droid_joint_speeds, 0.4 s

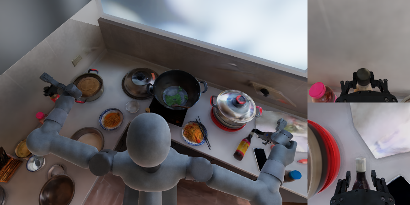R joints -74 73 71 -71 105 61 -5, 300 -709 89, 44 -10 -89, -60 -77 -21, 48. L joints 62 109 -47 -79 -121 -11 75, 442 729 253, 21 92 -33, 98 -21 2, 30. Camera -130 -17 1145, 51 3 -86, 7 -100 1

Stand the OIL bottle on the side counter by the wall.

[0.00, 0.00, 0.00, 0.00, 0.00, 0.00, 0.00, 0.32, 0.20, 0.16, -0.01, 0.19, -0.13, -0.16, 0.03, 1.00]
